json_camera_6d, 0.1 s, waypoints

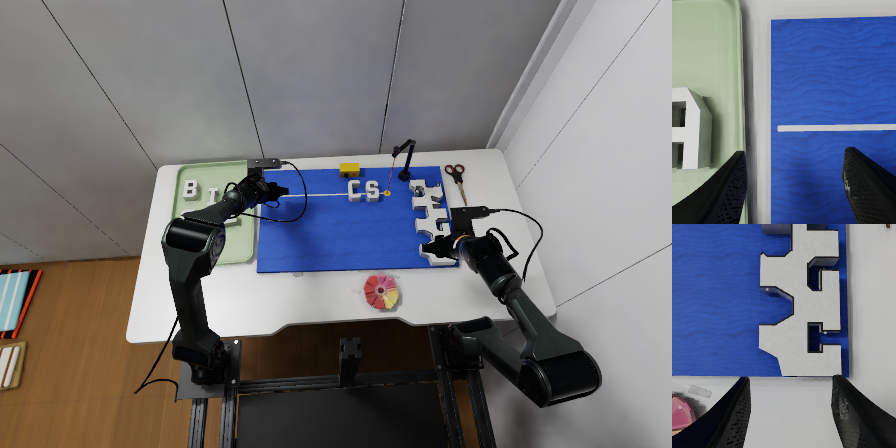R 286 50 974, -3 -2 100, 100 -6 3, 46. L -221 -99 1152, -5 -10 99, 100 -4 5, 51. Camera 1057, 0 -47 -88
{"right": {"position": [0.286, 0.050, 0.974], "rotation": [-0.056, -0.998, -0.021, 0.998, -0.056, 0.030], "gripper": 0.046}, "left": {"position": [-0.221, -0.099, 1.152], "rotation": [-0.034, -0.994, -0.101, 0.998, -0.039, 0.046], "gripper": 0.051}}

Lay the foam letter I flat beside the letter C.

{"right": {"position": [0.287, 0.050, 0.974], "rotation": [-0.050, -0.998, -0.027, 0.998, -0.051, 0.035], "gripper": 0.047}, "left": {"position": [-0.271, -0.099, 1.152], "rotation": [-0.045, -0.990, -0.137, 0.998, -0.050, 0.031], "gripper": 0.051}}
